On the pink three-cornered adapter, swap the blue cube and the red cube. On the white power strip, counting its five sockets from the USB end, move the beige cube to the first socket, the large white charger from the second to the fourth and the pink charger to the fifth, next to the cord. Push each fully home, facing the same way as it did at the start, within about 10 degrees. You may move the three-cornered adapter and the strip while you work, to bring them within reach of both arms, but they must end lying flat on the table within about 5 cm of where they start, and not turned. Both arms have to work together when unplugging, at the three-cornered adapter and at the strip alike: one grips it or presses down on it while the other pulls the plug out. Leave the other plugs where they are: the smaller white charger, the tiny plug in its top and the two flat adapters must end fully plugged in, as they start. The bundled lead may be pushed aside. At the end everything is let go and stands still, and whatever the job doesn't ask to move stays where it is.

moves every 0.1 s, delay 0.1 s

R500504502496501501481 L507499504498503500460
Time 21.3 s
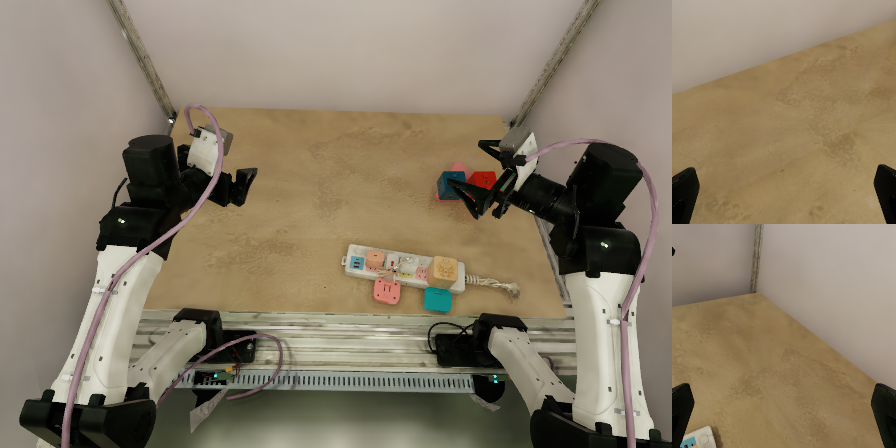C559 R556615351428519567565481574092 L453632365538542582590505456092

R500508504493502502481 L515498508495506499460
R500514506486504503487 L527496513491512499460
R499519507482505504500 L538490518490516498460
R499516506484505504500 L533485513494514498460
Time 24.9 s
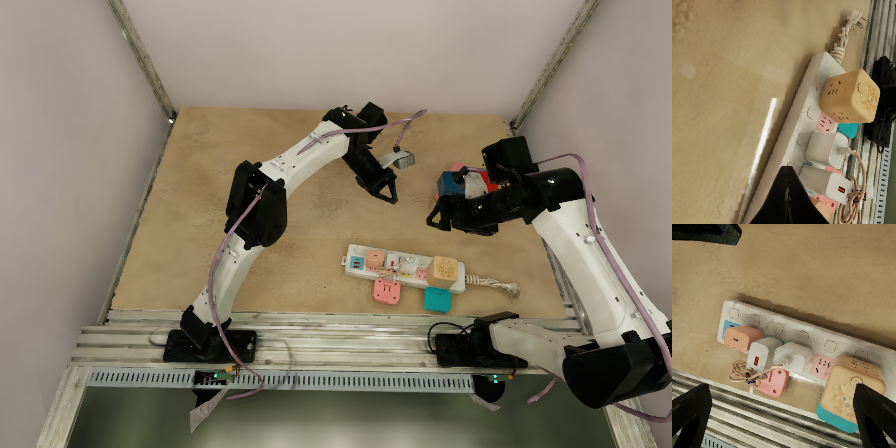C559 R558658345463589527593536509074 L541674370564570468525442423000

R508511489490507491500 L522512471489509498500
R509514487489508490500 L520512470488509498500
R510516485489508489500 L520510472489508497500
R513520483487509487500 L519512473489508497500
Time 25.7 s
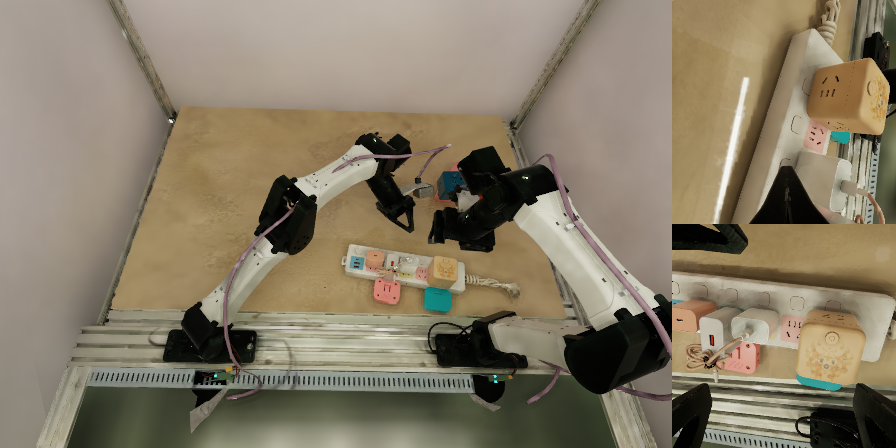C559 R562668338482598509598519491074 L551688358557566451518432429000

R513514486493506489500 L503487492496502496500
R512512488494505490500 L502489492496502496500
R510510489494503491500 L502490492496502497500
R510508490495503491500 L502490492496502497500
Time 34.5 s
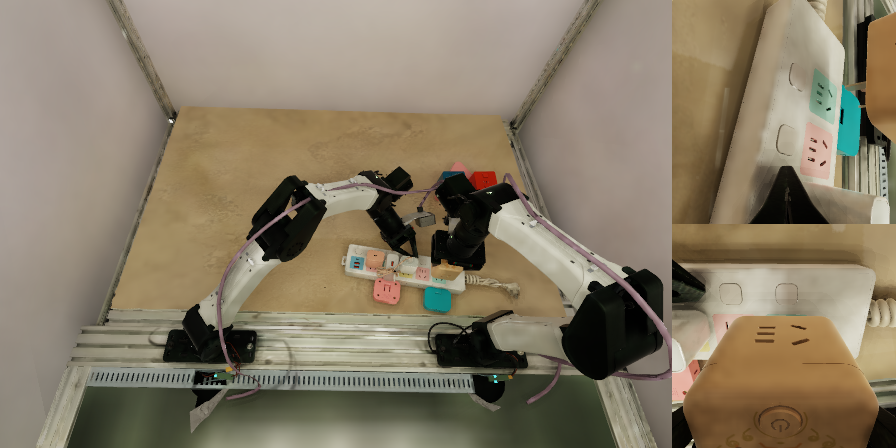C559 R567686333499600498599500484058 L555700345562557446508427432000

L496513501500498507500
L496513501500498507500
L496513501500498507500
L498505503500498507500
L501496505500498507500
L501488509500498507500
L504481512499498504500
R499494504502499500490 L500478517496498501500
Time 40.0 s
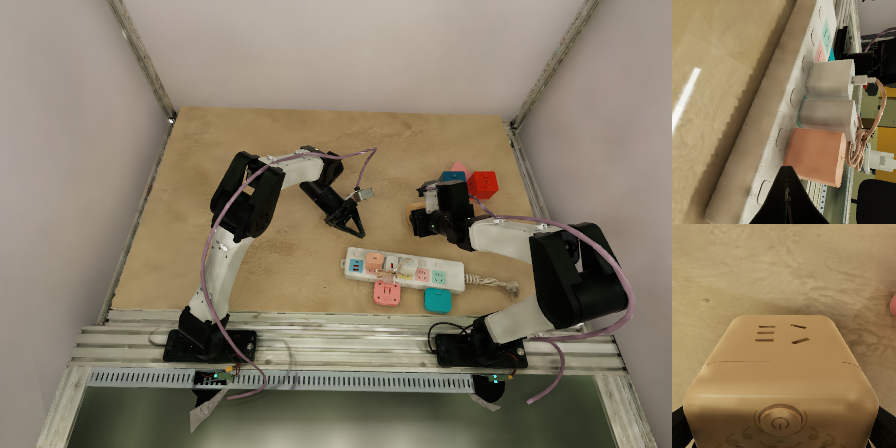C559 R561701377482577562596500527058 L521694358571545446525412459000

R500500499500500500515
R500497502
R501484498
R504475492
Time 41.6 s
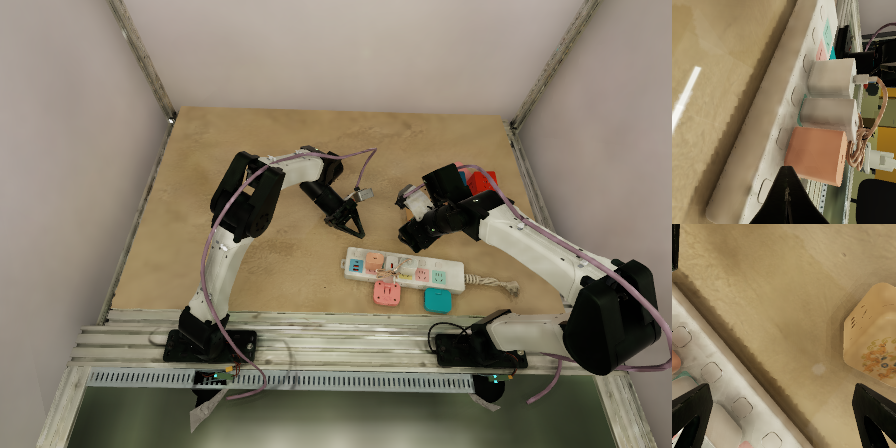C559 R547684355474591533572496569073 L521694358570545445525412459000

R471487482496473492500
R471487483496473493500
R472487484496475493500
R475488485496477494500
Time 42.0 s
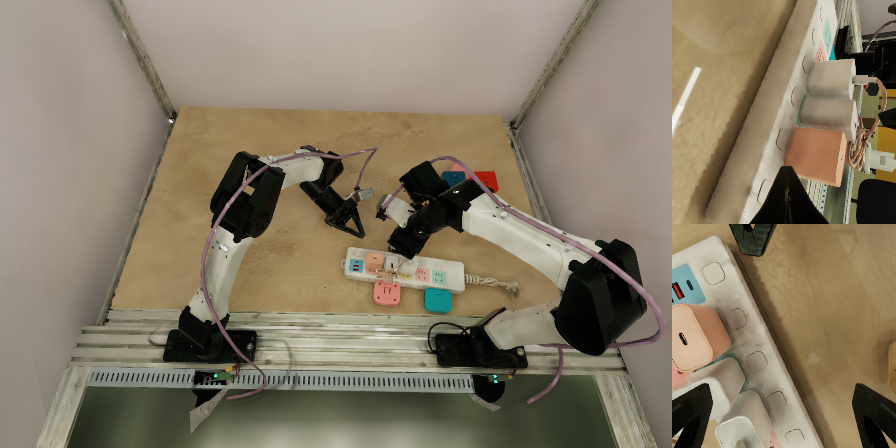C559 R539684349475595518551497586073 L521694358571545446525412459000

R479488488497481495500
R483488490498484496500
R485487492499486497500
R486487494500488498500
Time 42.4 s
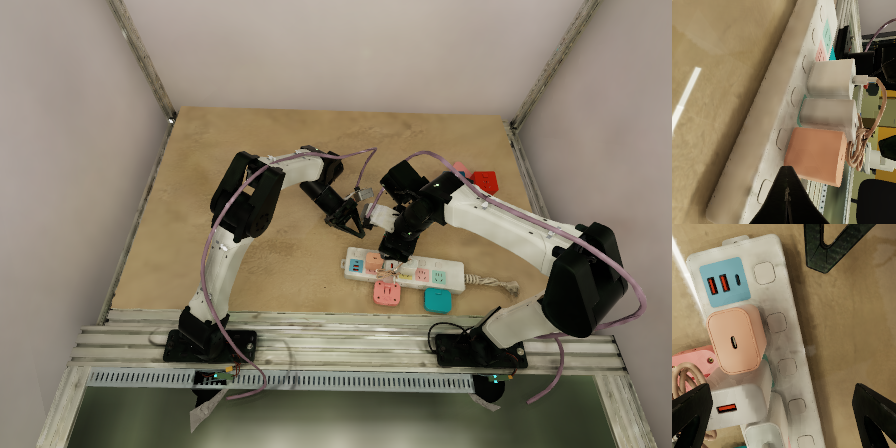C559 R534684345479597508534500594073 L521694358571545446525412459000

R487487495500489499500
R488488497500491500500
R488488497500491500500
R487487497500491500500
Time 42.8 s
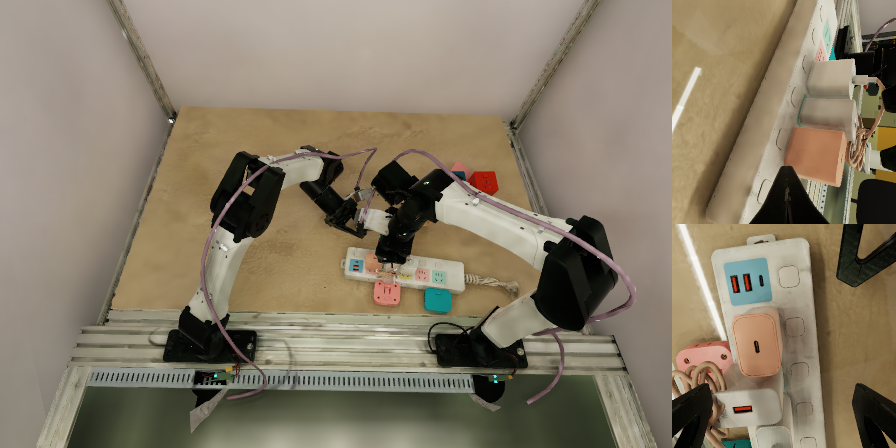C559 R531684343481598503526502597073 L521694358571545446525412459000

R487487497501492500500
R490487498501494501500
R492488500502496502500
R494488501502498502500
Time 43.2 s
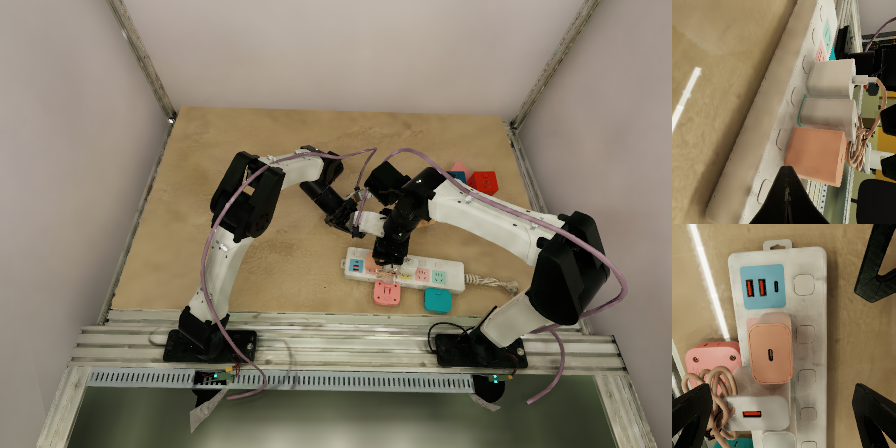C559 R529684342482598500520503598073 L521694358571545446525412459000

R494488502502498502500
R494488503502498502500
R494488503502498502500
R494489503502499502500
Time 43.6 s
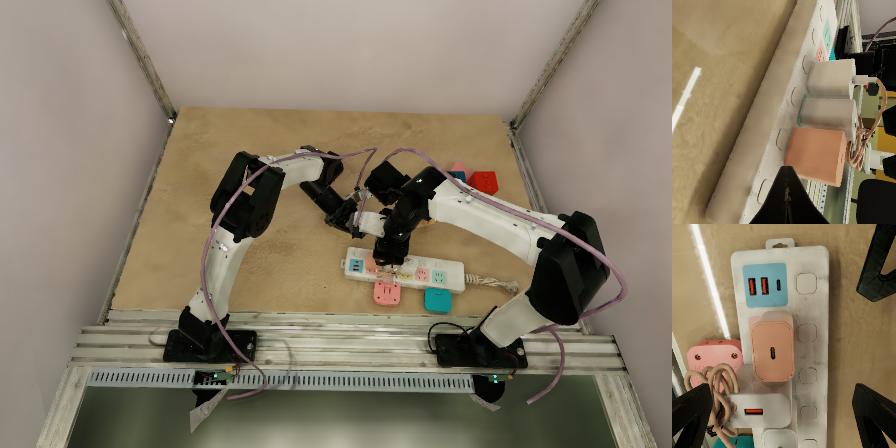C559 R529683342482598500519503598073 L521694358571545446525412459000

R496493501
R498497499
hold
hold
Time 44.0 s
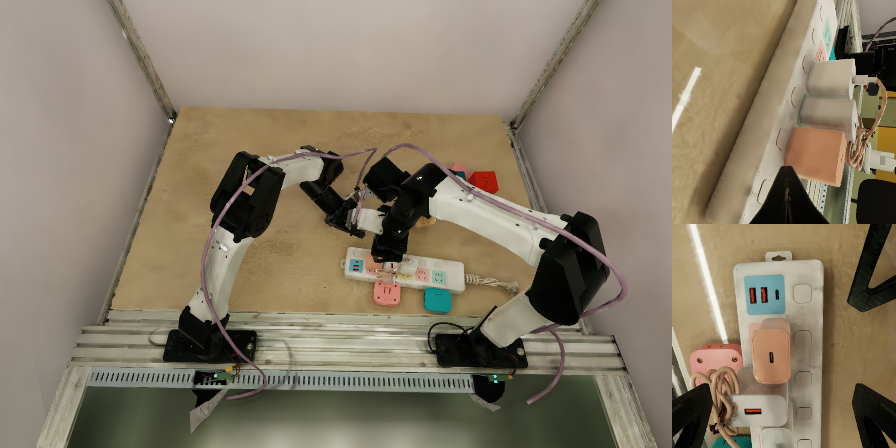C559 R528681342481598501518502598073 L521694358571545446525412459000

hold
hold
R497511498501499501466 L498500491
R495522496501498500466 L497501483500498500500
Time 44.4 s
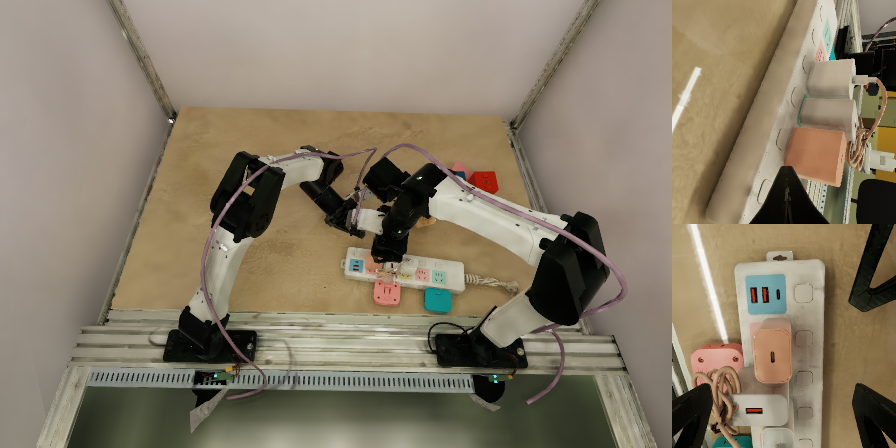C559 R528681342481598501518502598068 L521694358571545446525412459000

R494534495501497500477 L495505479500497500500
R496540496 L495503480502496499500
R497538499 L501496489505497497500
R497533502 L503497496506498496500
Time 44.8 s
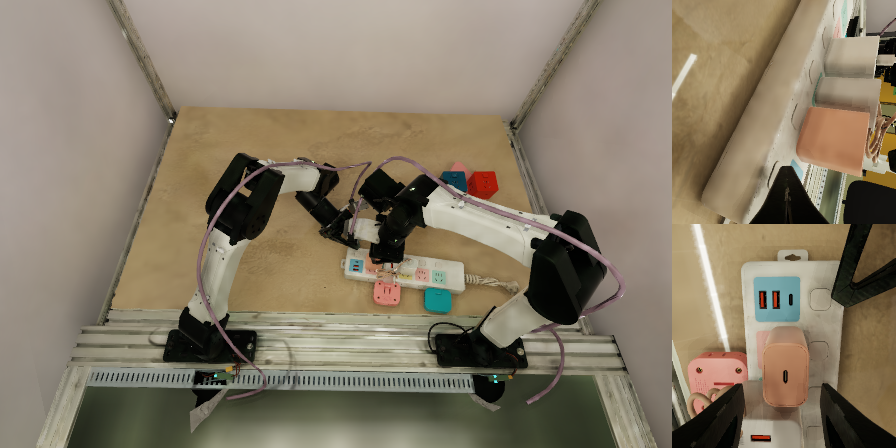C559 R527688340482598500515503599040 L518699352570545445530411465000

R497528503 L504499500506499496500
R498524503 L502502500504500497500
R500521503 L501502498503500497500
R501516502 L499503497502500498500
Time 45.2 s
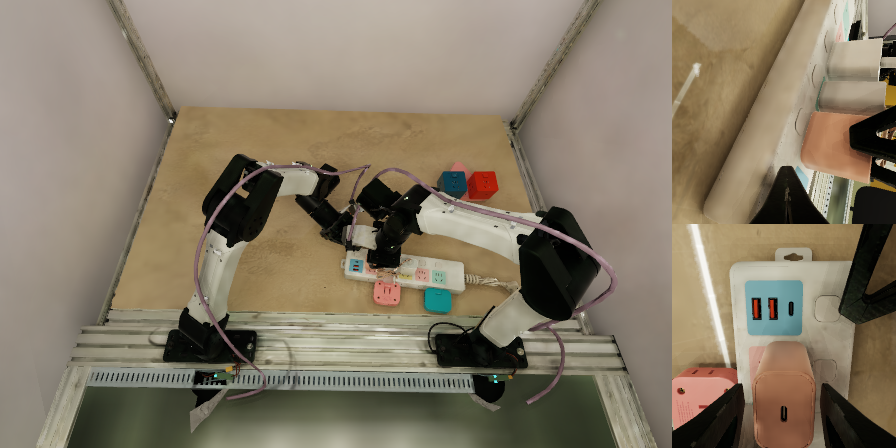C559 R526695340481598500514502599040 L519700352572546448529412462000

R501512501 L498506496
R502510500 L496508496
R503510499 L495509496
R504510499 L495511496
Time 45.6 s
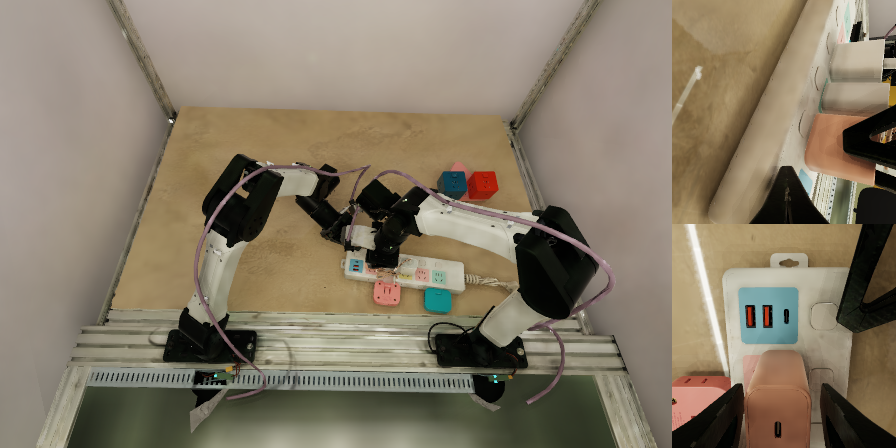C559 R525696341480598501514501599040 L519700352572546448528412461000

R504510499 L495511495
R504509499 L496511494
R503506500 L496511494
R501502501 L496511494
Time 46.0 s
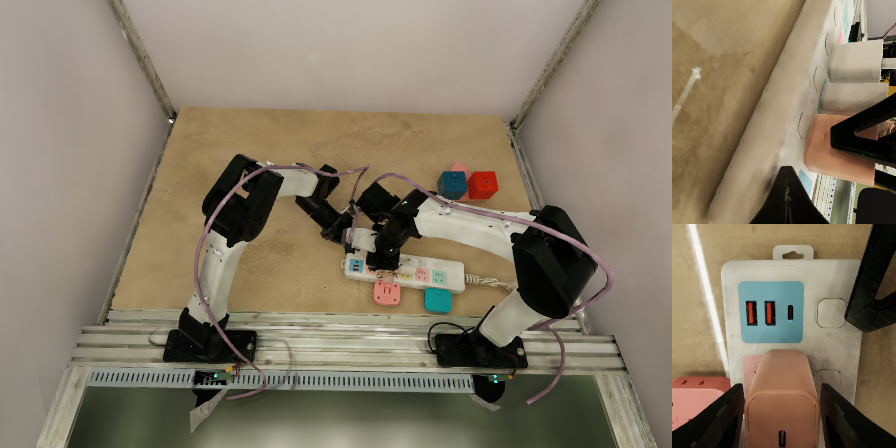C559 R526698340481598501514502599040 L519700352573545448527412461000

L495511494
L495511494
L495510495
L495510496502501502500
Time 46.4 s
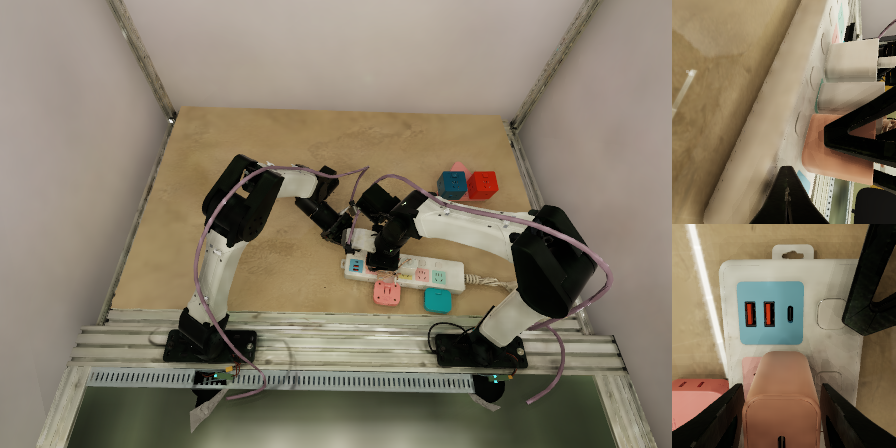C559 R526698340481598501514502599040 L520700351574543448525411462000

L495510497502501504500
L495509498502501504500
L495509499502501505500
L495509499502501505500
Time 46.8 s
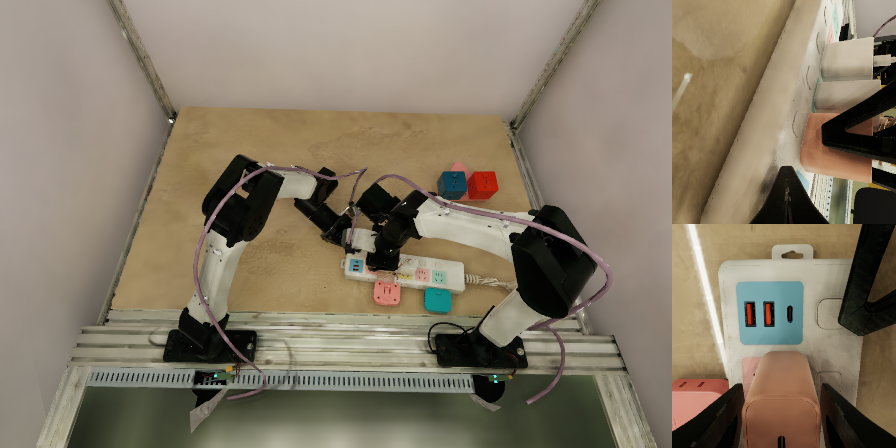C559 R526698340481598501514502599040 L520700351575541448523410463000

L495509499501501505500
L495509499501501505500
L495509499502501505500
L496509499502501505500
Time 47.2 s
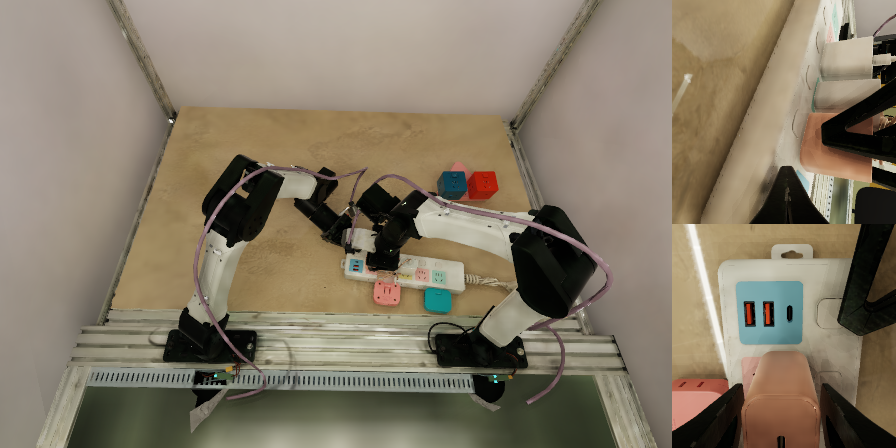C559 R526698340481598501515502599040 L520700351575541448522410462000

L496509499502501505500
L496509499501501505500
L496509499501501505500
R500500500500500500460 L495511500501501505500
R500500500500500500460 L495513500501501505500
R501500500500500500473 L494516500501501505500
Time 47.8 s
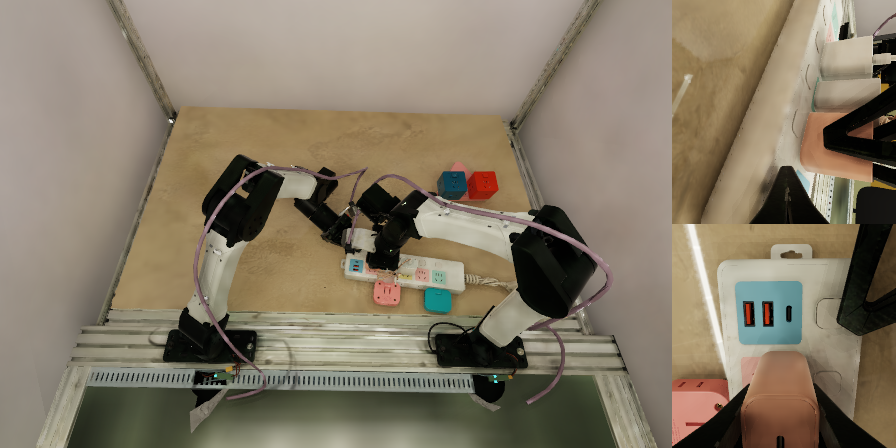C559 R526698340481598501515502599028 L520700351575541448522410461000

R500500500499500500473 L493520499501500506500
R500500500500500500473 L492522500501500506500
L492524499500500506500
R499497501 L491525499500500507500
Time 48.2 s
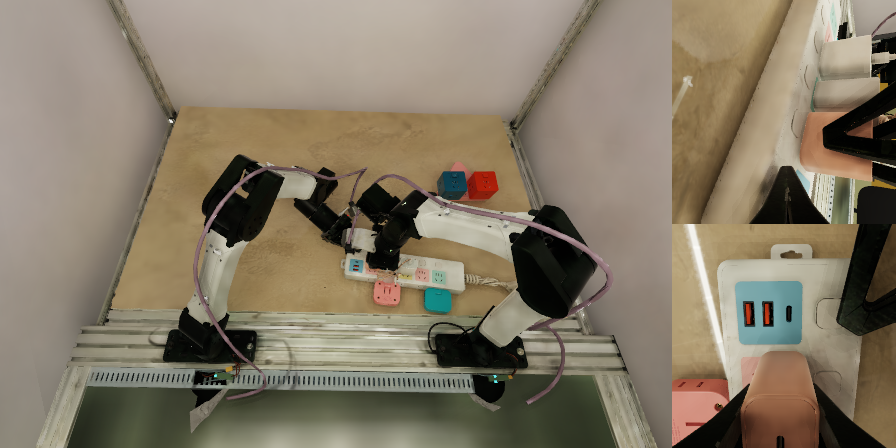C559 R526698340481598501515502599027 L520700351575540448521410461000

R497494502 L490526499500500507500
R496490502 L490526499501501508500
R495487503 L490526499501501508500
R495483503 L490526499501501509500
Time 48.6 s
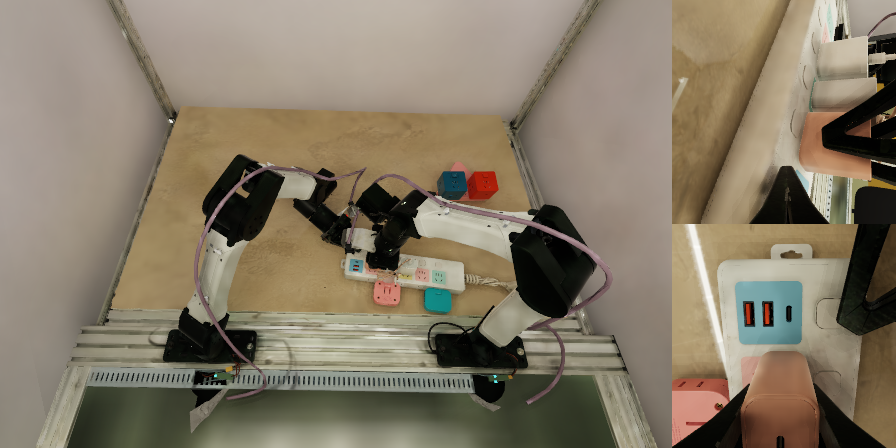C559 R526698340481598501515502599027 L520700351576538448519409462000

R495480503 L491526499501501509500
R495481503 L491526499501501510500
R495479502 L493519499502501510500
R496478502 L496513498502501510500
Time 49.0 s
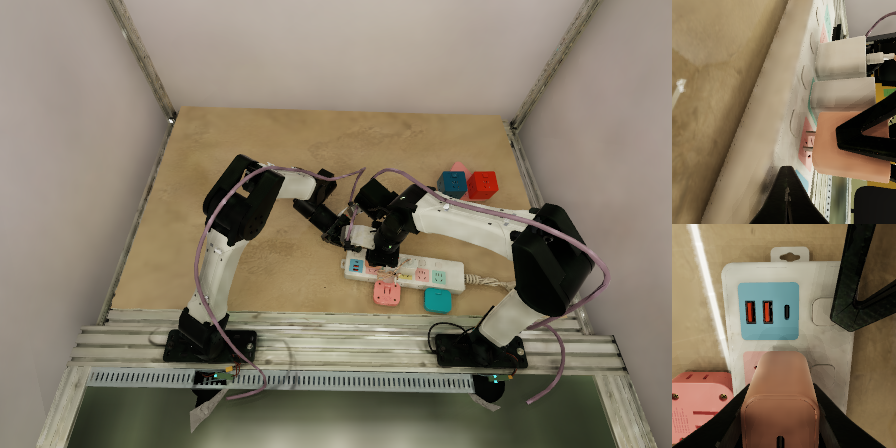C559 R526695341483599500515503599027 L520700351577537448518409463000

R496480502 L496513499502501510500
R496483502502499503490 L495513500502500510500
R497487501502499503490 L495513501502500510500
R496488501502499503490 L495513501502500510500
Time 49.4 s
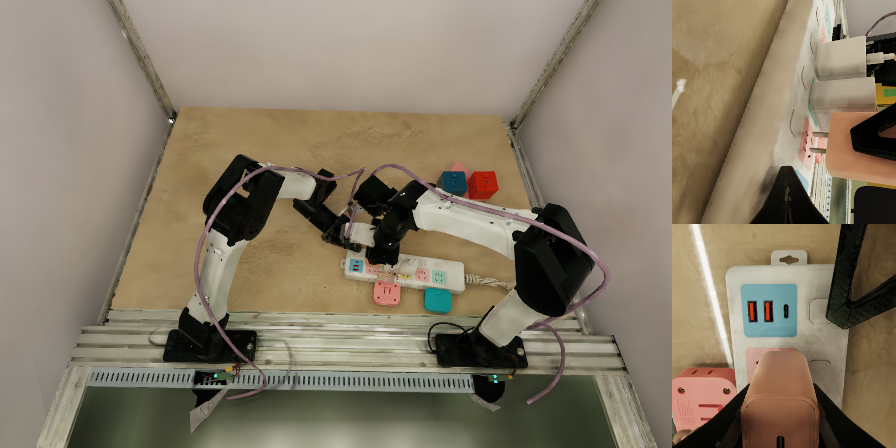C559 R526693341483599499515503599027 L520700351577537448518409463000

R496487502502500503490 L495513501502500510500
R496487502502500503490 L495513501503500510500
R496488502502499503490 L495513501503500509500
R496491502502499502490 L495513501503500509500
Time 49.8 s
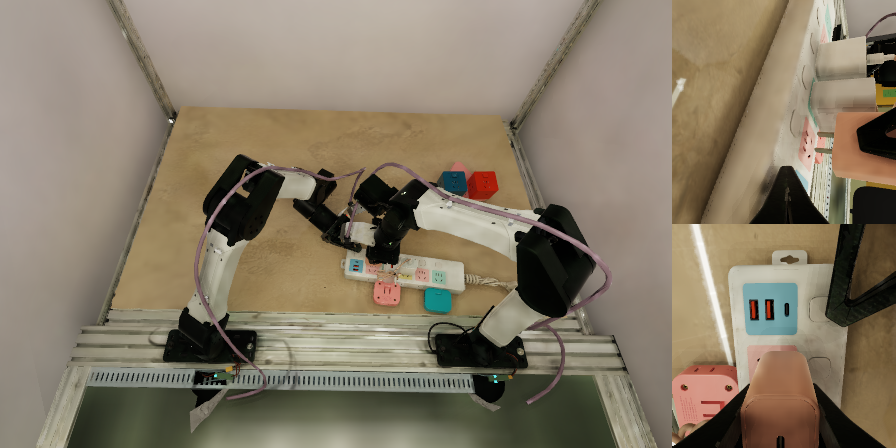C559 R525692341483598500515503599027 L520700351577537448519409463000

R498496500 L494513501503500510500
L494513501502500510500
R500502499 L494513501502500510500
R499502499 L494513501502500510500
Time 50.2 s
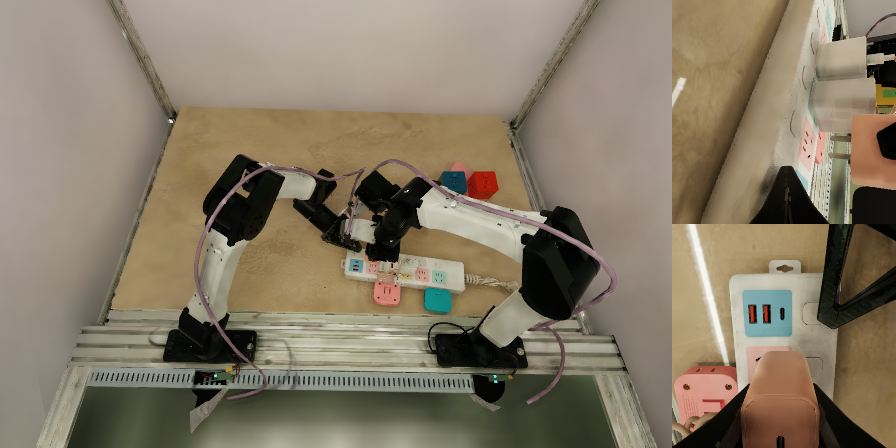C559 R525690341481598501515502599027 L520700351577537448519409463000

R499502499 L494513501503500509500
R499502499 L495513501503500509500
L495513501503500509500
L494513501502500510500
L494513501502500509500
L494513501503500509500
L494513501503500509500
R500492500 L494513501503500509500
R500482500 L494513501502500510500
R502462500 L494513501503500510500
R505447499 L494513501503500509500
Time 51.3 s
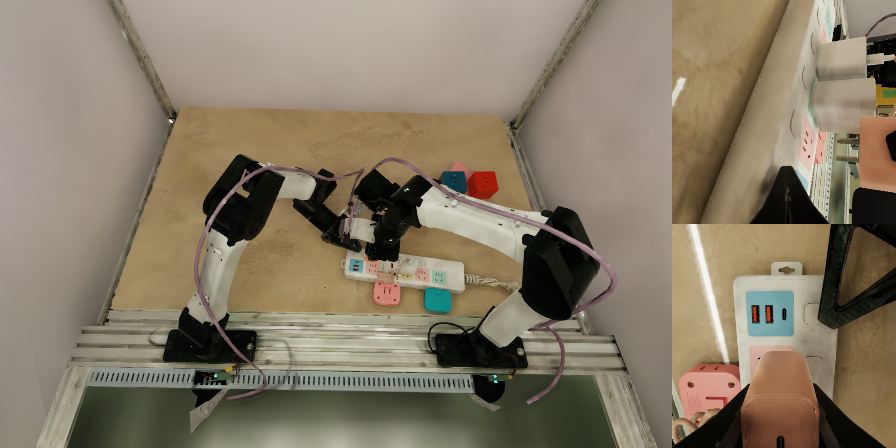C559 R524687341481598501514502599027 L520700351577537448519409463000

R522454495 L494513501503500509500
R539468490 L494513501503500509500
R550483486497500498490 L494513501502500509500
R555494487496501497490 L494513501502500510500
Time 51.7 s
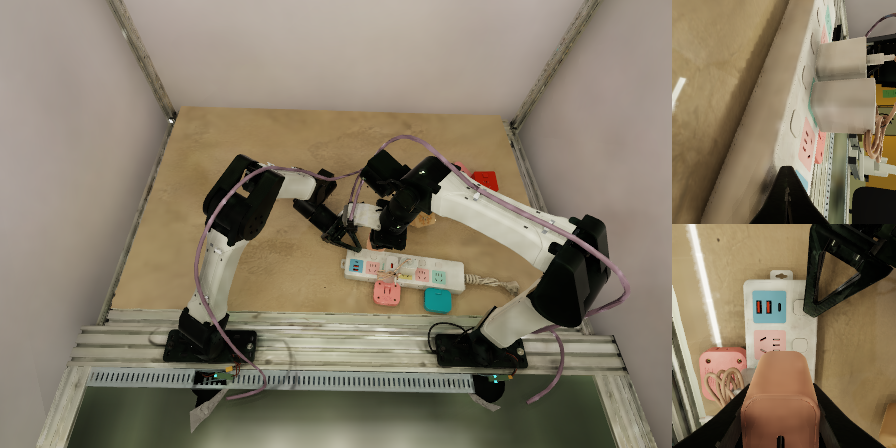C559 R527674342479598504514499599027 L520700351577537448519409463000

R554503485495500497490 L494513501503500509500
R551507484495499498490 L494513501503500509500
R550507484495498499490 L494513501503500509500
R549504485496497500490 L494513501503500509500
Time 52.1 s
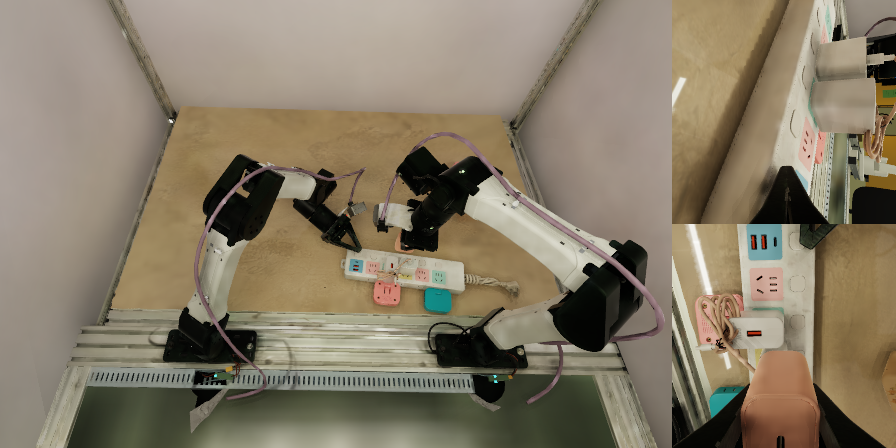C559 R542672340481598504516499599027 L520700351577537448519409463000

R547504485496497500490 L494513501503500509500
R546509484496497500490 L494513501503500509500
R546514483495496500490 L494513501502500510500
R538516484495496500490 L494513500502500510500
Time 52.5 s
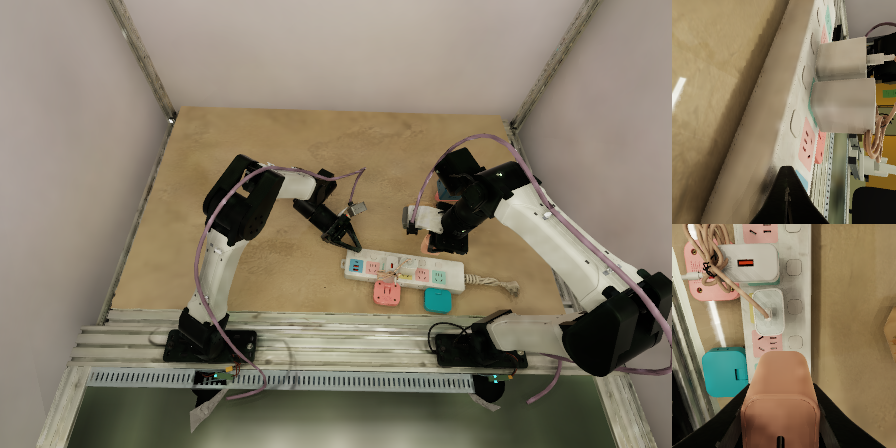C559 R557672339481598505517499598027 L520700351577537448519409463000

R524525486495496501490 L494513501503500509500
R511531488496495501490 L494513501503500509500
R504532490496496502490 L494513501503500509500
R500529497499498503490 L494513501503501509500
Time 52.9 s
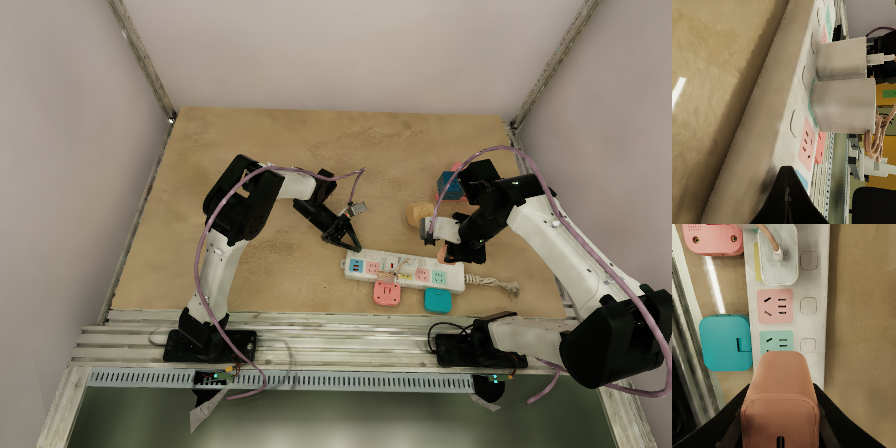C559 R566678335483598500516503599027 L520700351577537448519409463000

R498524501501499503490 L494513501503500509500
R499522502501500503490 L494513501503500509500
R499518501 L495513501503501509500
R499516501 L494513501503500509500
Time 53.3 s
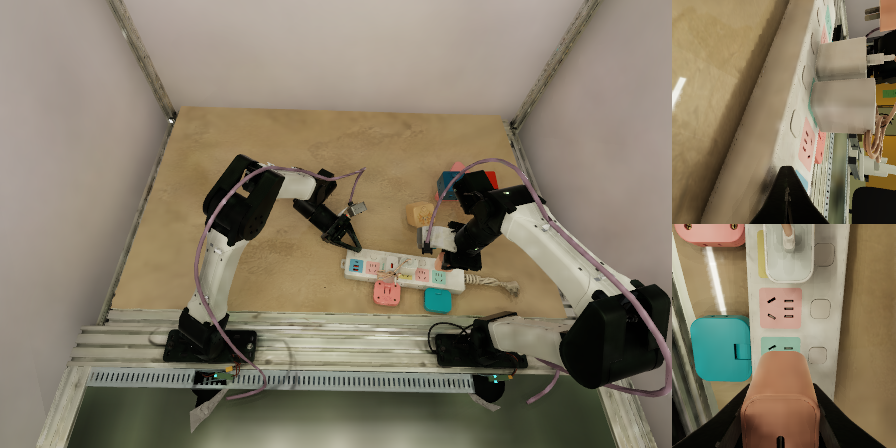C559 R566685334482598500513503599027 L520700351577537448519409463000

R500515500 L494513501503500509500
R500513499 L495513501503500509500
R501513498498501502490 L494513501503501509500
R501513498498501502490 L494513501503500509500
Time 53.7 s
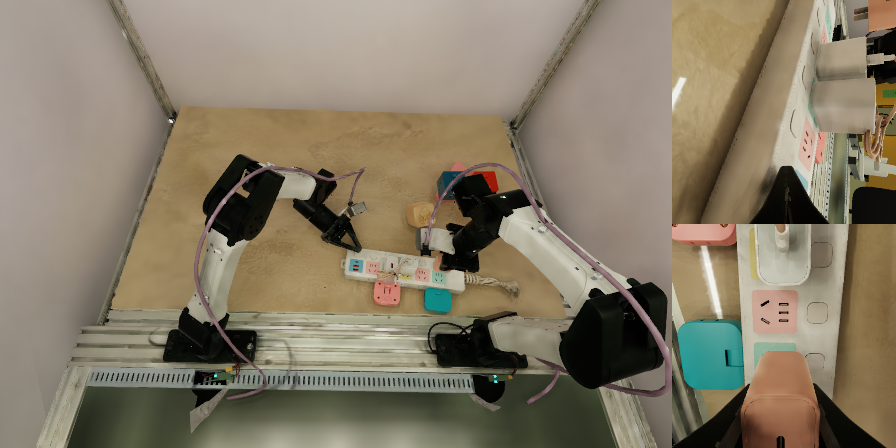C559 R565687335482598501513501599027 L520700351577537448519409463000

R502514497498501502490 L494513501503500509500
R502515497497501502490 L495513501503500509500
R501512497497501502490 L494513501503500509500
R500510497497501502490 L494513501503501509500
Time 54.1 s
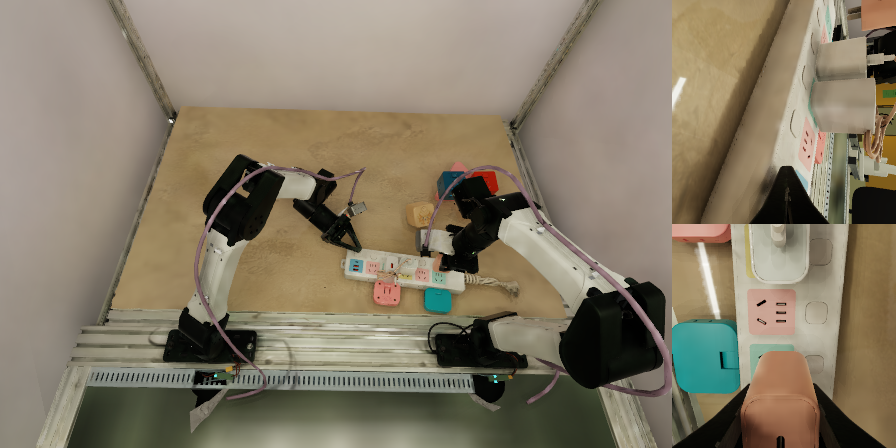C559 R566689335482598502513501599027 L520700351577537448519409463000

R500509496497501502490 L494513501503500509500
R500509495497501502490 L494513501503500509500
R500509495497501502490 L495513501503501509500
R500509495496501502490 L494513501503500509500
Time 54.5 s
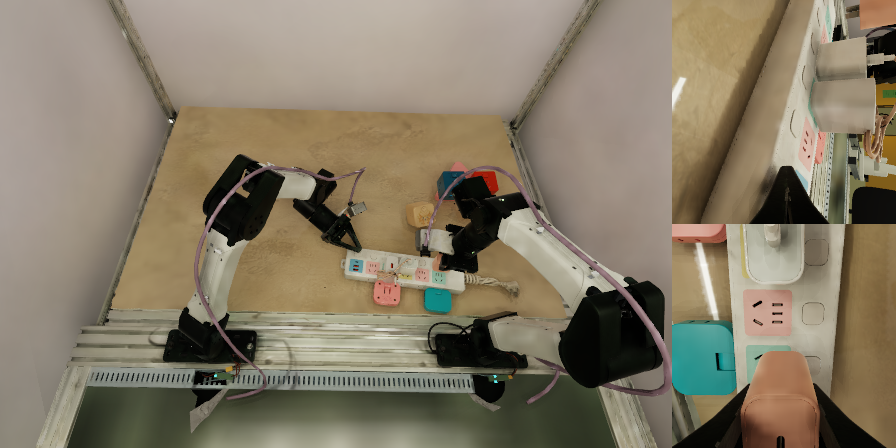C559 R566689336482598502513500599027 L520700351577537448519409463000

R501507496497501502490 L494513501503501509500
R500504498 L495513501503501509500
R500502499 L495513501503501509500
L495513501503501509500
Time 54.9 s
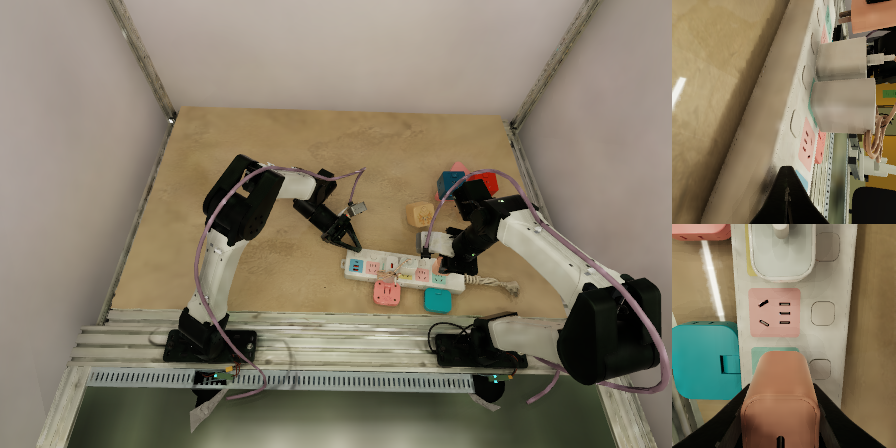C559 R566691335480598500514503599027 L520700351577537448519409463000

L495513501503500509500
L495513502503500509500
L495513501503501509500
L494513501503501509500
R501501499 L494513501503500509500
R502502500 L495513501503501509500
R502503500 L495513501503501509500
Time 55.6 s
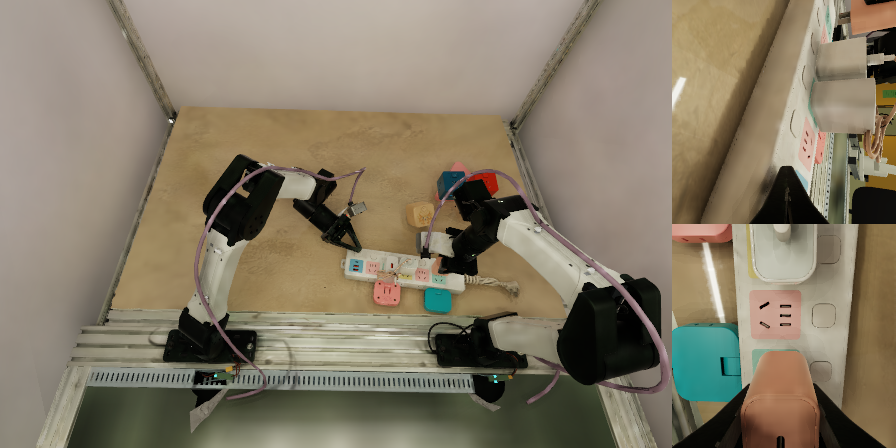C559 R566691335479598500514503599027 L520700351577537448519409463000

R503503501 L495513501503501509500
R502503502 L495513501503501509500
R502503502 L495513501503501509500
R502503502 L495513501503501509500
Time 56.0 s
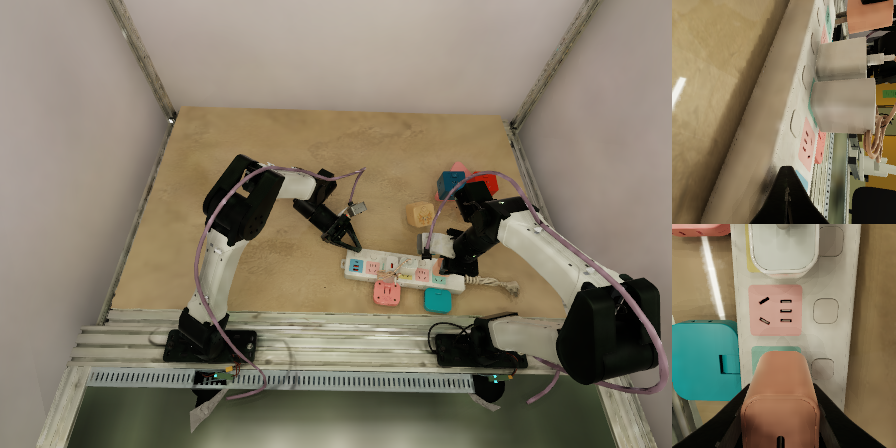C559 R567692335480598500514503599027 L520700351577537448519409463000

R502504502 L495513501503500509500
R502503501 L495513501503501509500
R501502501 L495513501503501509500
L494513501503500509500
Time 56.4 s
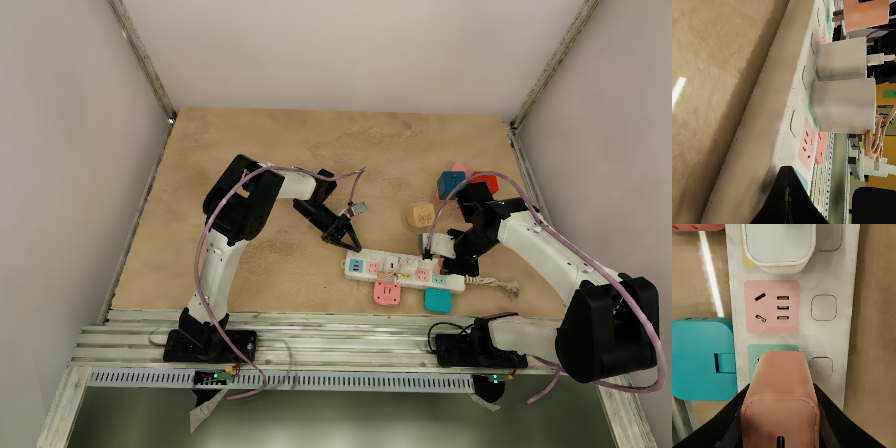C559 R567693335480598500514503599027 L520700351577537448519409463000

L495513501503501509500
L495513501503501509500
L494513501503501509500
L495513501503501509500
L495513501503501509500
L495513501503501509500
L495513501503501509500
L495513501503500509500
L495513501503501509500
L495513501503501509500
R499500500 L494513501503500509500
L495513501503500509500
R498500500 L495513501503501509500
R498500500 L494513501503501509500
R498500500 L494513501503501509500
L495513501503501509500
L495513501503501509500
L495513501503501509500
L495513501503501509500
L495513501503501509500
L495513501503501509500
